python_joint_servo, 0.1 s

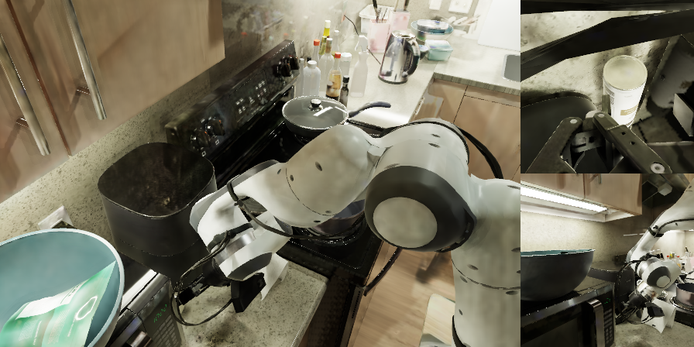R joints -1 22 14 -126 107 161 -96, 598 152 80, 49 48 -73, -21 87 44, 63. Camera 110 444 923, 49 -59 -64, -77 -64 0
arm.servo_j([-0.017, 0.380, 0.242, -2.204, 1.867, 2.812, -1.670])
arm.gripper.move(0.063)

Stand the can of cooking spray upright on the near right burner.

arm.servo_j([0.018, 0.500, 0.233, -2.088, 1.925, 2.869, -1.743])
arm.gripper.move(0.062)
